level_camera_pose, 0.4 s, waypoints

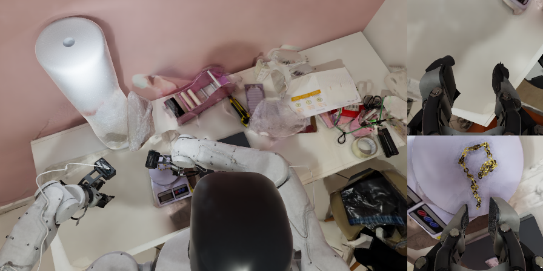R -105 1240 348, -24 97 4, 15 0 99, 25. L -331 1080 210, 24 93 28, 76 0 -65, 45. Camera 1295, 1 93 37, 100 -1 0
R474810337476597504515500599025 L417770302524593528576500435045

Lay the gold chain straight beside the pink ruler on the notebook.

R469803338476597504515500599026 L417770302524593528576500435046
